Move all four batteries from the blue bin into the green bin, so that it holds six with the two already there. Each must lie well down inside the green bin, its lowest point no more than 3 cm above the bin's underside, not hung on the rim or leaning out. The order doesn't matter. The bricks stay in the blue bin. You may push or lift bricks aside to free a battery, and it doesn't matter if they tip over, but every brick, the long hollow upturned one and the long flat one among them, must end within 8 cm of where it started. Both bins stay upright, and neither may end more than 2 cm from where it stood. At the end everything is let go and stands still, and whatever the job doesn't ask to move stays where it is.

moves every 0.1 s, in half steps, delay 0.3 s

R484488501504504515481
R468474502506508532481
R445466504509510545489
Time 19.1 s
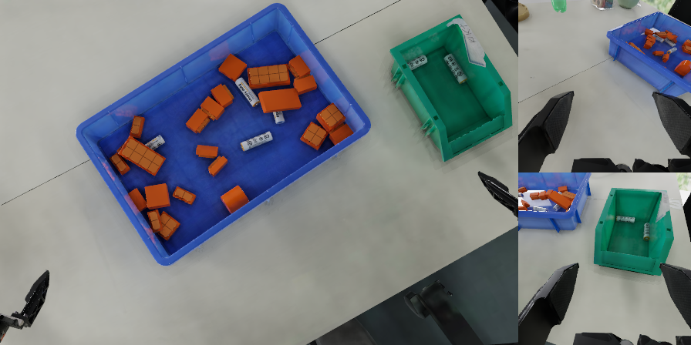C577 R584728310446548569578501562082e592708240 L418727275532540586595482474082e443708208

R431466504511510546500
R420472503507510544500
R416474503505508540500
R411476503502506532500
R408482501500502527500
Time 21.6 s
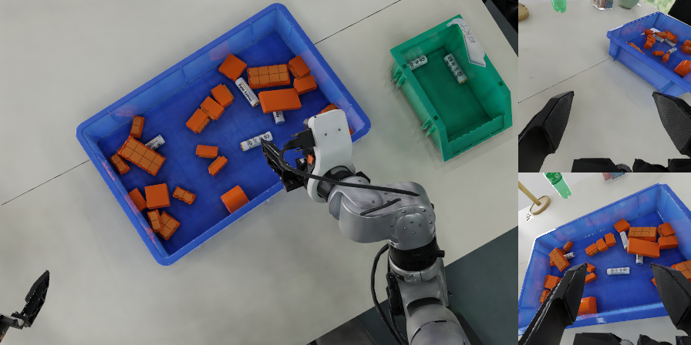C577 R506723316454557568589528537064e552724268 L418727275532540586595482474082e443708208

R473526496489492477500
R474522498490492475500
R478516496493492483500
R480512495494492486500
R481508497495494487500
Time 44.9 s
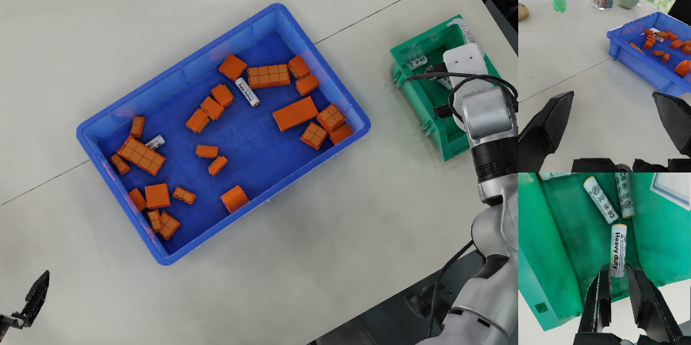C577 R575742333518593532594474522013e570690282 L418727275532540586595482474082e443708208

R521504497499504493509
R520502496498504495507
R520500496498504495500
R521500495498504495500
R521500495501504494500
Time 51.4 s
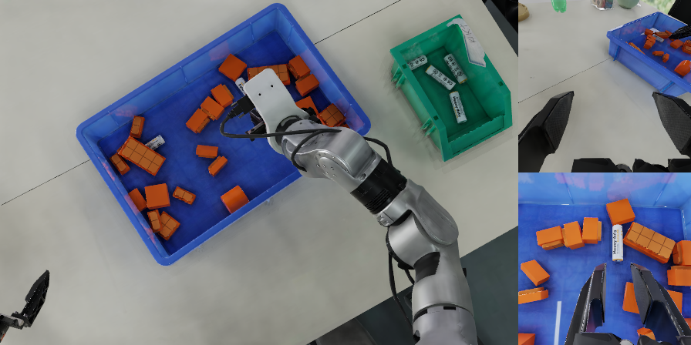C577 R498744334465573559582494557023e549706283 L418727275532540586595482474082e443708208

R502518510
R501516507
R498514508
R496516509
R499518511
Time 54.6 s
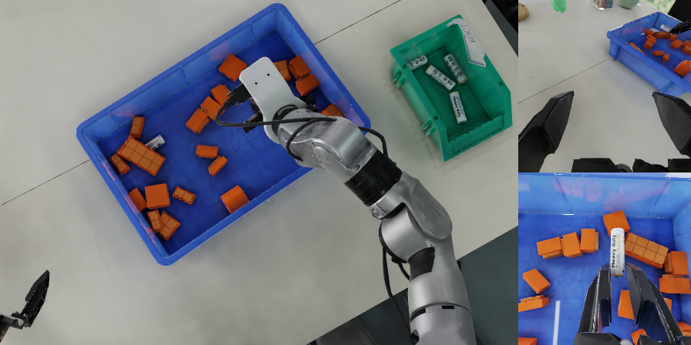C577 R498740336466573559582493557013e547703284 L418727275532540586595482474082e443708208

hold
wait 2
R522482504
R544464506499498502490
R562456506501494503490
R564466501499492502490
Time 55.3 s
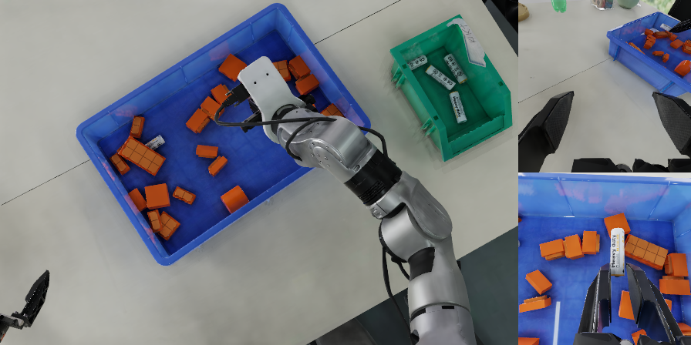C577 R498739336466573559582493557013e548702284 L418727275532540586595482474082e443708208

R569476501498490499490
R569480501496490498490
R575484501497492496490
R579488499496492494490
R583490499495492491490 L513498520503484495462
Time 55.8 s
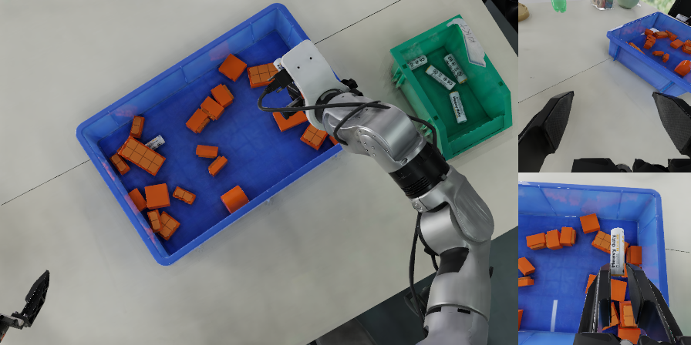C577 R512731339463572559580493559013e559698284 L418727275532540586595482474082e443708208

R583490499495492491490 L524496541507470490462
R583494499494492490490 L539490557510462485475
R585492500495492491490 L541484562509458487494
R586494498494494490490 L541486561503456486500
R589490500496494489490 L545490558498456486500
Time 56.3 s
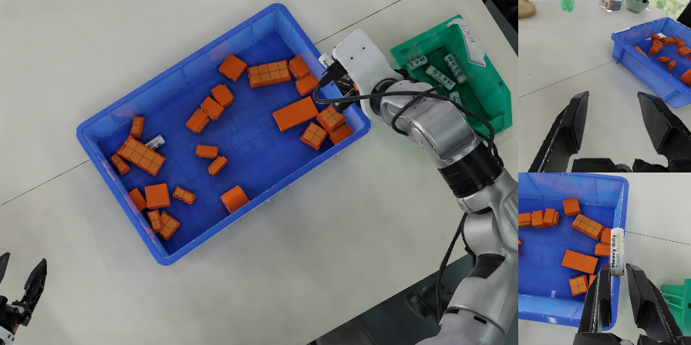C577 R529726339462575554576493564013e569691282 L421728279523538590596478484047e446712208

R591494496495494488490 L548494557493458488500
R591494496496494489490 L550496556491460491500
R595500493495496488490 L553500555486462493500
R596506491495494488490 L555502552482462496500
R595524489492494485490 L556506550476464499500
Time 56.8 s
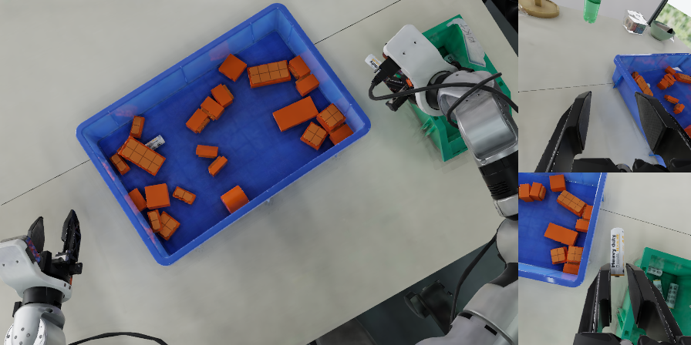C577 R546723338463579549571491570013e576685278 L431726293496536593593468516044e456722216

R594536486493494483490 L554510549474466503500
R581556484491494482490 L557514548470468507500
R571566486491496482490 L558520549467470508500
R547550490494498486490 L542514532477482511500
R534548490494498486490 L533514528479484512500
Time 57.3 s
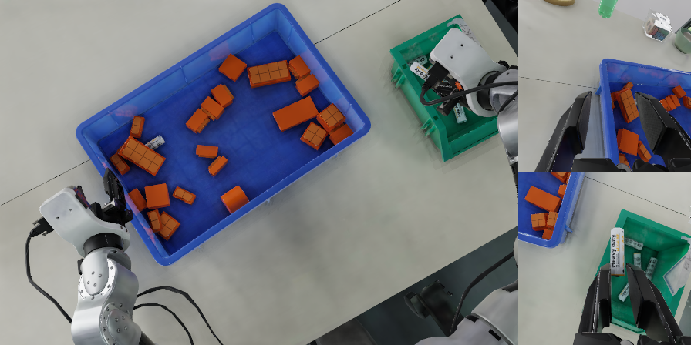C577 R563725336465583543566489575013e579684275 L443726305473548583583468545044e471723235

R527550491494498486490 L533514528480486513500
R527554491492498485490 L543512535480488513500e527472527
R526542493493500488490 L531510524486492511500e514480516
R526536493495502491490 L523508520490494511500
R523532494496502494490 L524506519491498509500
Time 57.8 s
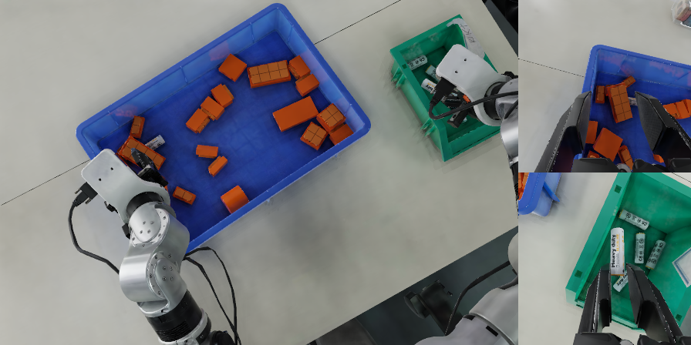C577 R568735335469587538561488578013e578687276 L450730312458561567575482563044e482717244

R519532494496502494490 L521506517492498512500
R519528494496504494490 L519504516492500512500
R521528493497504492490 L517502515495500511500
R520526492496504494490 L516498517495500511500
R517526493498502495490 L517500515495498511500
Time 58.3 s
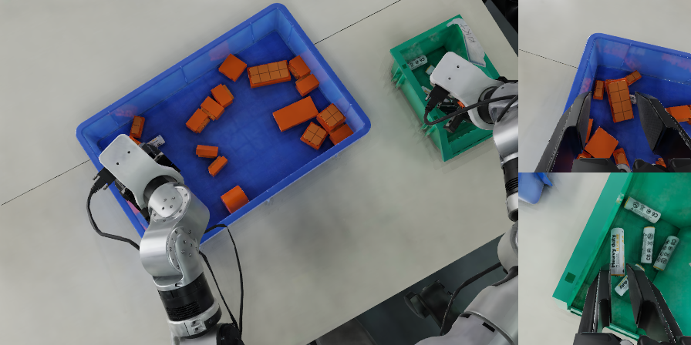C577 R568741335471589536559488580013e577691277 L452734314451565558571492570044e483714247

R520522492498504495490 L515498514496500509500
R521518493498504495514 L513494511499502506500
R518510495497504496509 L512488508501504507500
R516508495497502496507 L511484510504504506500
R516508495497504496500 L511484510503504508500
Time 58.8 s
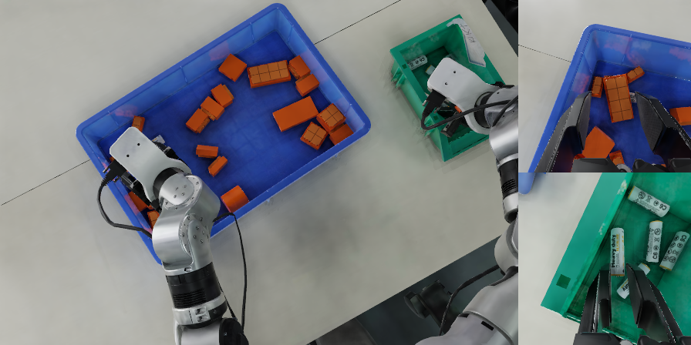C577 R569745334472589535559487580014e576692277 L453737316447567552569497573044e484712248

R516508495498502495500 L511484510504504506500
R516506495 L509486509502504505500
R511504496 L506490505
R508502497 L503494504
R504502500
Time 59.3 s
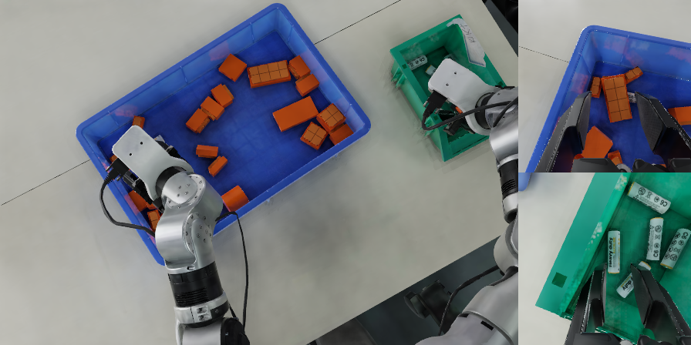C577 R569745334473589535560487579023e576692277 L454737316446566553569498572044e484712248

hold
hold
hold
hold
R498478499 L499520506500496500500
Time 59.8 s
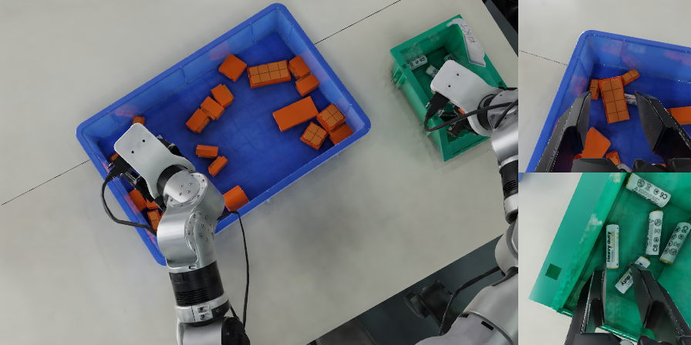C577 R571746333474590535560486579023e577692277 L454736317446565554570499572044e484711249

R496458498 L496538512500492500500
R494440499 L494550513500490500500
R487438498 L494552508500492500500
R490460497 L492536503
R496466496 L491524500
R493468496 L491516500
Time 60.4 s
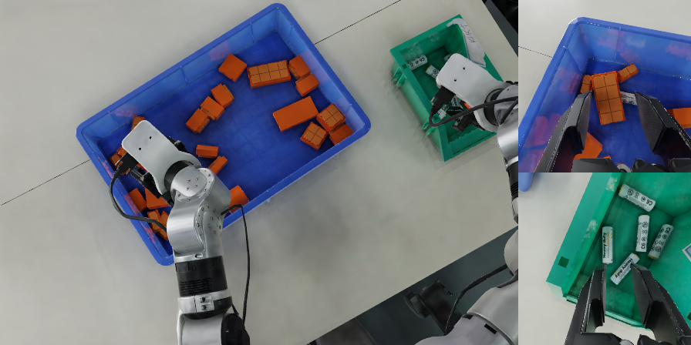C577 R571739334475590536560485578023e578689276 L455741319445565552568499573044e484709250

R495460497 L491516500
R495474497 L494512499
R496480498 L497512496
R496480498 L498512495
R498478499 L498510495
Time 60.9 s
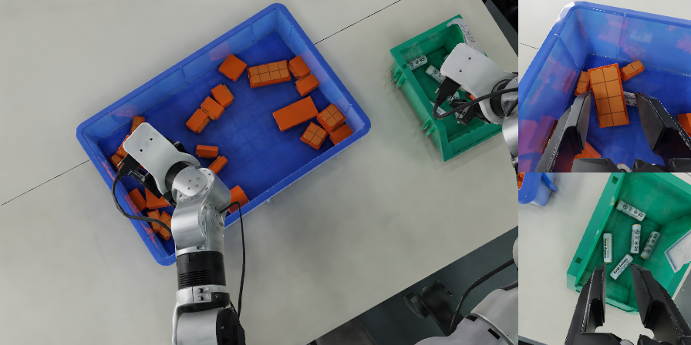C577 R570731333475590536560486579023e579685275 L454745320443564551567499575044e483707251

R498478499 L498510495
R496480500 L498510495
R496480498 L498510495
R496484498 L498510495
R498490499 L500508496
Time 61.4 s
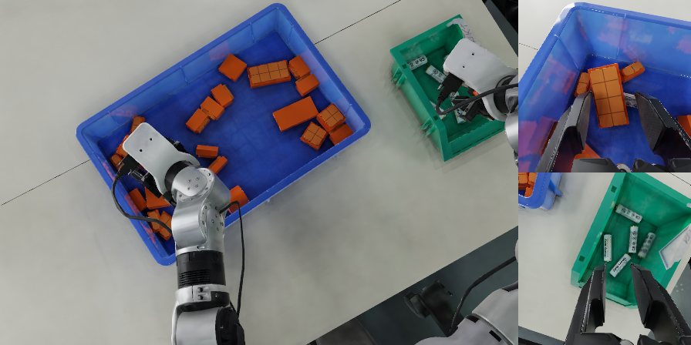C577 R570727333475590536560486579023e579683275 L454745320443564552566499575044e483707251

R497494501 L500508496
R497496501 L500508496
R496496500 L500508496
R496496500 L500508496
R497496501 L502506496
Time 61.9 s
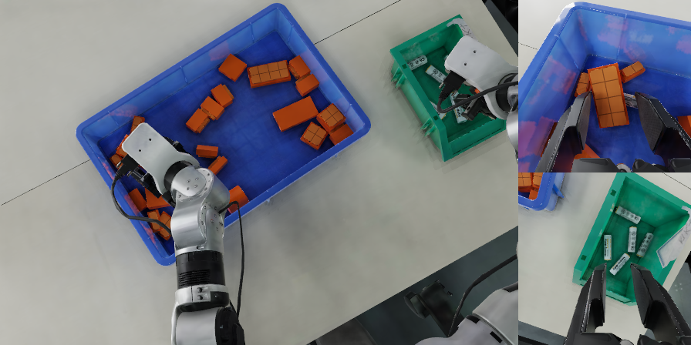C577 R570725333475590535560486579023e579682275 L454746320443564552566499575044e482707251

R497496501 L502506496
L501506498
L501506498
L502506496
L502506496
L501504498
L504506497
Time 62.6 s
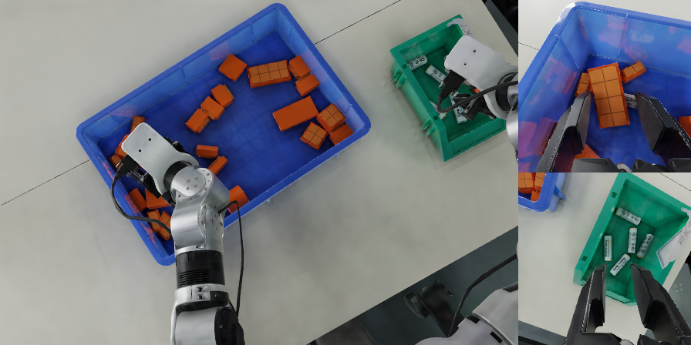C577 R570725333475590535560486579023e579682275 L454746320443564552566499575044e482706251

L504506497
L499506497
L497506496
L497506496499502497460
L501506498499502497460
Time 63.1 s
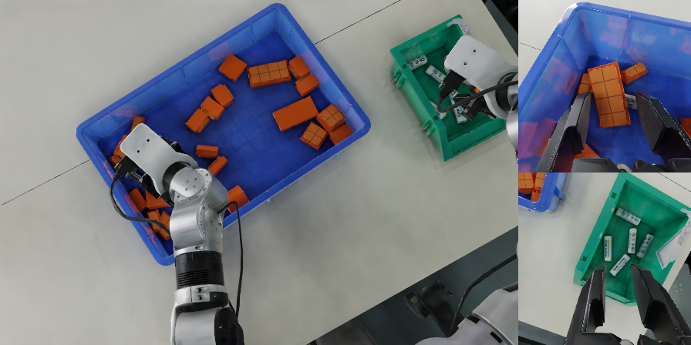C577 R570725333474590535560486579023e579682275 L453746319442564551566498575044e482707251

L499492502502500501469
L501492503501500503472
L500490504501500503473
L503492504501500503473
L513488502
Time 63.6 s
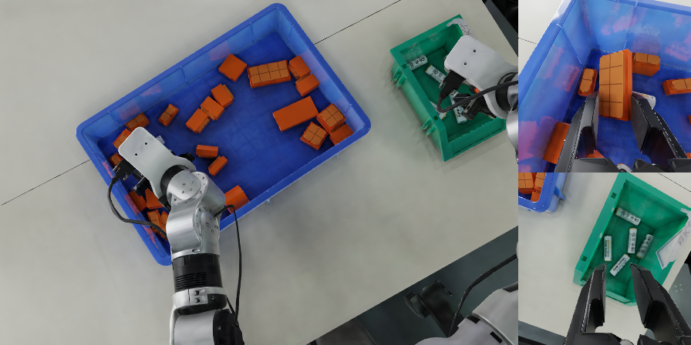C577 R570725333474590535560486579023e579682275 L453748318444566551567498575028e482708250

L521484499503498499490
L529482496498496495490
L538482499497498492490
L540484500498496490490
L538482501500496491490
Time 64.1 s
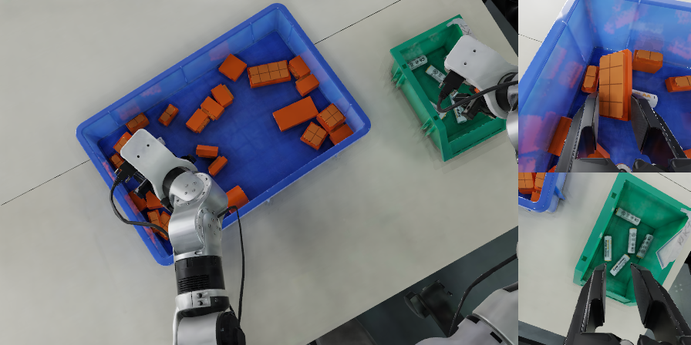C577 R570725333474590535560486579023e579682275 L454748317443566549565500576027e483709250

L528486503499496493490
L522486504502496496490
L521490503502498496490
L519492503502496496490
L516492503503498495490
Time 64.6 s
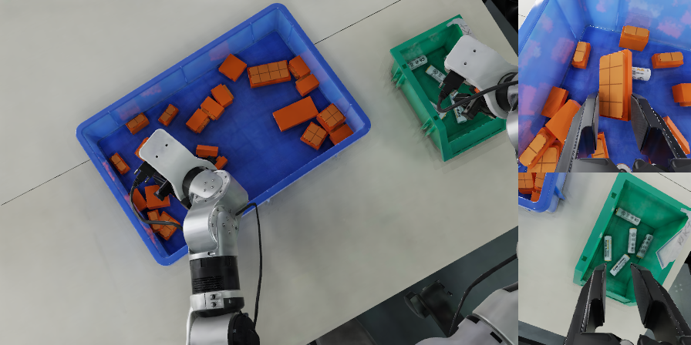C577 R570725333474590535560486579023e579682275 L461747315446572544564501577027e487709250

L516494503501498494490
L518496504
L516498503
L513494506504500497514
L505492507503498499514
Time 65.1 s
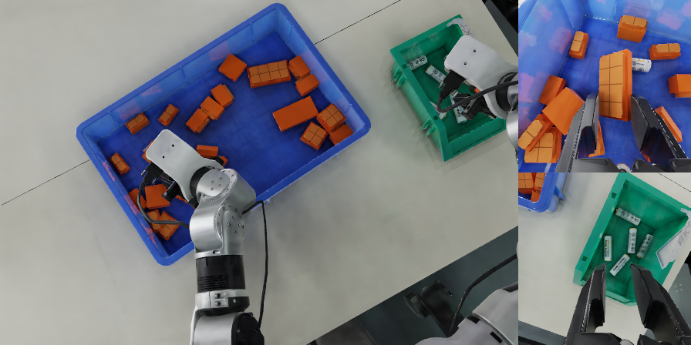C577 R570725333475590535560486579023e579682275 L464748314447574541562501578027e488708250

L503490508503498499511
L503490508
L501490507
L499490506
L499490506
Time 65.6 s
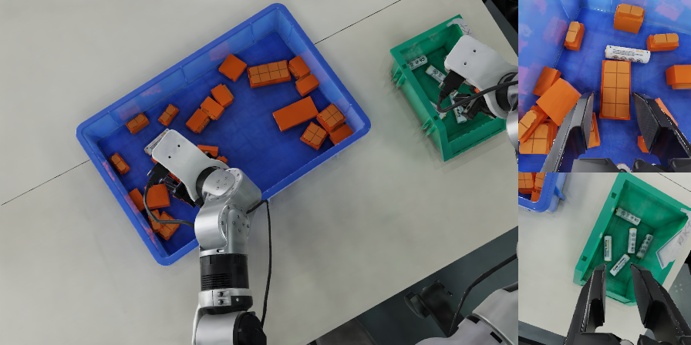C577 R570725333475590535560486579023e579682275 L466749314449576540562501578039e489708251

L500494504
hold
hold
hold
hold
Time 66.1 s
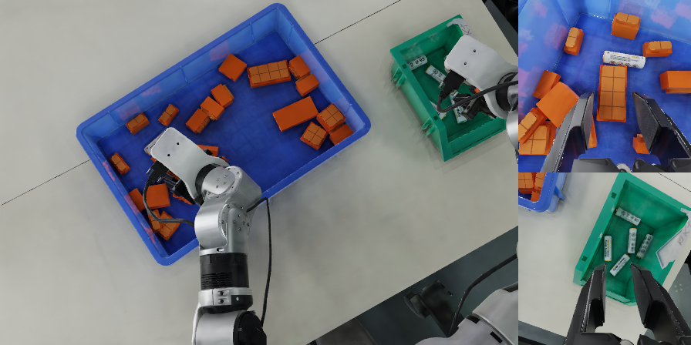C577 R570725333475590535560486579023e579682275 L466747315448575542562499579039e489707251

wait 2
R470502503500502504540 L499472502
R441504507503502508540 L498446504502502501500
R418508508504502511527 L493424505506508505500
R408510506503500513507 L493420505510514507500
R409508504503500513500 L480422499511516510500
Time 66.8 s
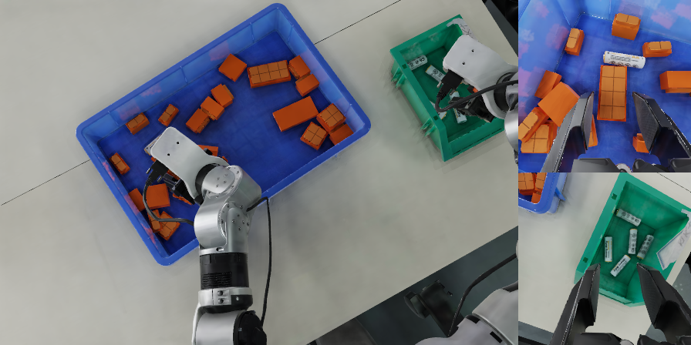C577 R568725333475590536560486578045e579682276 L466745315448575541562499579039e489707251

R410508502503500513500 L471430490511518510500
R410506502505502513500 L459444480510520512540
R408506501505502513500 L444456473512518512540
R408506497505502513500 L439470470512518512529
R409506495503502513500 L442480469513520511510
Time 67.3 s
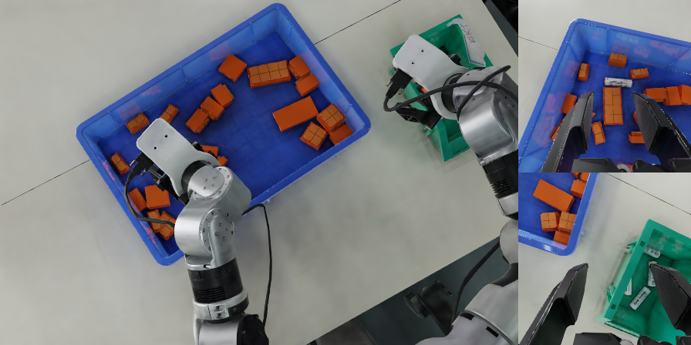C577 R550727335469587539562488577062e575685278 L462730315449569551569497573046e489709249

R408504492503502513500 L443486467513522511500
R411506492504502511500 L445492466513522509500
R409504491505502512500 L445494466513522509500
R410504489505502513500e459540511 L444496468513520509500
R411506485503502513500e455542509 L444496468513520509500
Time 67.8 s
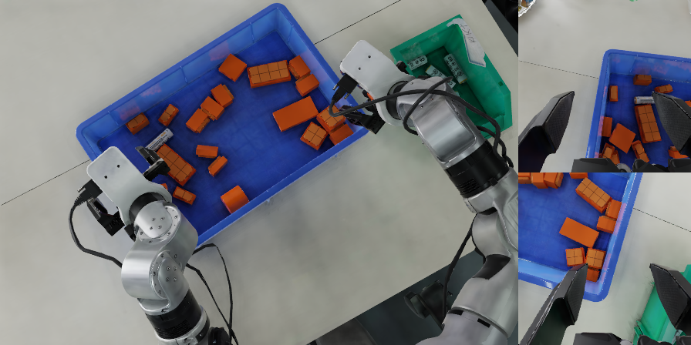C577 R532730334463583542565490576062e569690282 L447725307450560562577497564081e479716244

R413502486505502512500 L444496468513520509500
R420498490509504509500 L443494467516518508500
R417502483506502510500 L440494468516518508500
R412504479505500512500 L440494468514516507500
R413504477505500512500 L440492468514516507500
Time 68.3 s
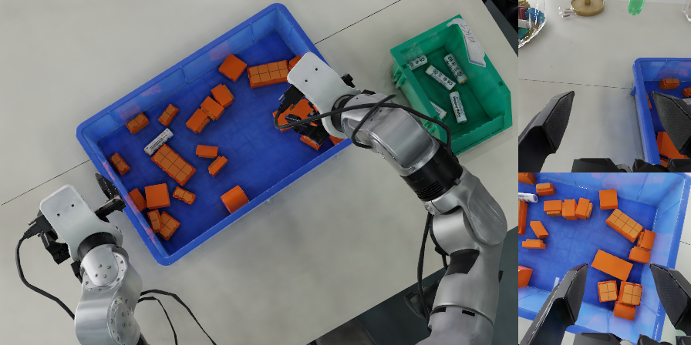C577 R513732332458579545567494574062e560698284 L433726299455551573585499553081e464721232

R413504477505502512500 L461498479510510503500
R414502475505502512500 L478496489506502501500
R418504475505502512500 L491496496
R415504474505502512500 L488498492
R415506474505502512500 L488498492
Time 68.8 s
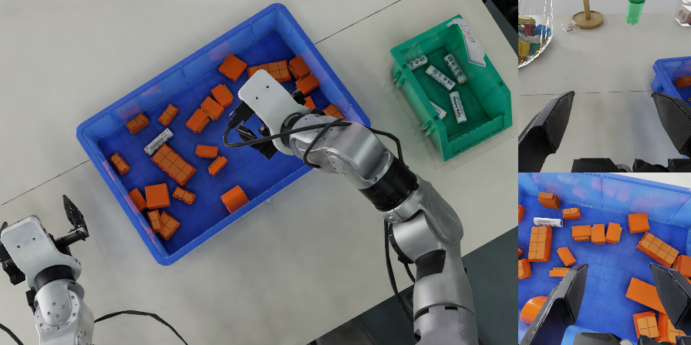C577 R495734328454574549569495572062e549704283 L423726294463543582591499542081e455721219

R421506474506504510500 L488500492
R444498483508502506500 L488500492
R448498483509500504500 L492500494
R450498484509500504500 L493500496
R444500479506498505500 L496500498
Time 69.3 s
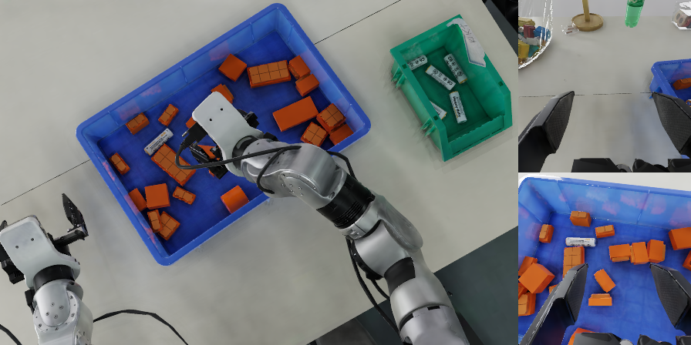C577 R479737322450569551571500570062e539709280 L423725294463542583591498542081e455721219

R457496483506498505500
R464498487506498505500
R466498488507498504500
R469502487505496503500
R471502486504496502500
